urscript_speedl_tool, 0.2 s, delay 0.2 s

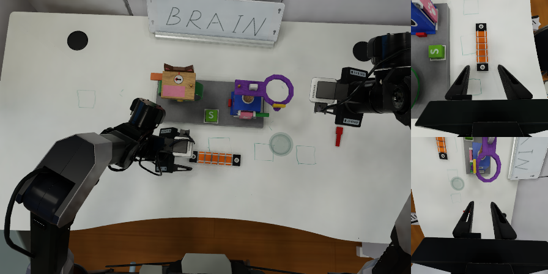R 250 724 205, -36 90 23, 12 -20 97, 40. L -44 910 109, 70 71 -7, -10 -1 -100, 65. Camera 951, 0 99 17, 100 0 0

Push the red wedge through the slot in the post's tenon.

speedl(in_tool([-0.064, -0.024, 0.026, 0.27, -0.06, -0.63]), a=5) # right
rq_move(150) # right
speedl(in_tool([0.000, 0.000, 0.000, 0.00, 0.00, 0.00]), a=5) # left
rq_move(85) # left
